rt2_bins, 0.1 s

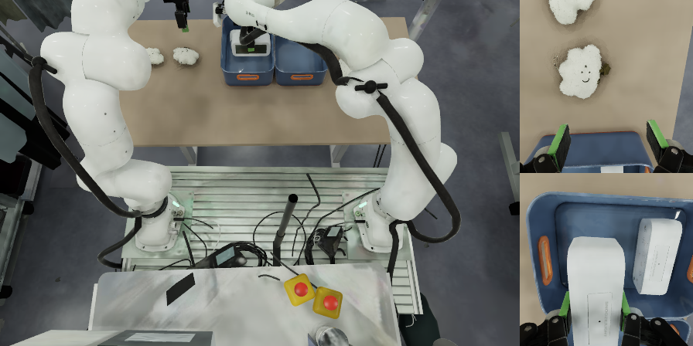R 537 69 148, 0 0 -100, 100 3 0, 47. L 636 309 141, 0 0 -100, 100 3 0, 83. Camera -297 24 1052, 35 1 -94, 1 -100 -1

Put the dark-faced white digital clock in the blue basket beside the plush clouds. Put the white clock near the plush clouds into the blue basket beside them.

0 129 130 118 128 128 128 233 128 133 128 128 128 128 0
